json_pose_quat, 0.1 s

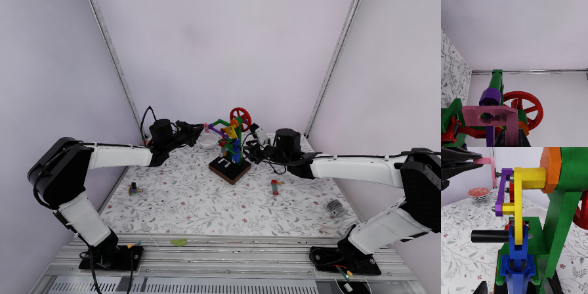R 346 -86 239, 65 72 -25, 74 -67 1, 46. L 427 106 288, 74 -67 0, 1 1 100, 9. Camera -176 4 666, 77 2 -64, 1 -100 -2
{"right": {"position": [0.346, -0.086, 0.239], "rotation": [0.245, -0.722, -0.321, -0.562], "gripper": 0.046}, "left": {"position": [0.427, 0.106, 0.288], "rotation": [0.649, 0.643, 0.290, 0.283], "gripper": 0.009}}

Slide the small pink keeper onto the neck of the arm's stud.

{"right": {"gripper": 0.047}, "left": {"position": [0.429, 0.104, 0.288], "rotation": [0.649, 0.645, 0.290, 0.281], "gripper": 0.000}}
